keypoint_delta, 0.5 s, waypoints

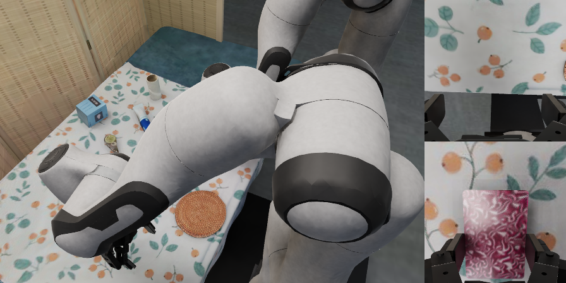R 11 877 663, 0 100 -1, 74 1 67, 52. L -170 768 275, 34 93 -16, 41 1 91, 85. Camera 926, 0 79 62, 100 0 0

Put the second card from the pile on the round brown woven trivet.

R462492315529500494474499510 L500500500502500504499499496
